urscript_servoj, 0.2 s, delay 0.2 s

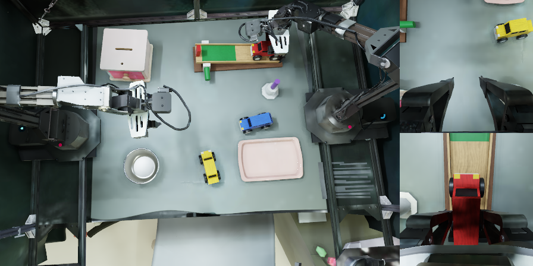R joints -53 2 29 8 57 -57, 252 -251 76, -2 11 -99, 100 2 -1, 36. L joints -2 -21 31 1 55 -4, -4 139 193, -1 -43 -90, -100 0 1, 37. Camera -213 25 1029, 18 -1 -98, -6 -100 0
servoj([-0.9334, 0.0288, 0.5036, 0.1315, 0.9864, -0.9950]) # right
rq_move(100) # right
servoj([-0.0401, -0.3628, 0.5325, 0.0250, 0.9541, -0.0626]) # left
rq_move(96) # left

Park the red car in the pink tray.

servoj([-0.8573, -0.2678, 0.5161, 0.0971, 1.1464, -0.9632]) # right
rq_move(255) # right
rq_move(92) # left
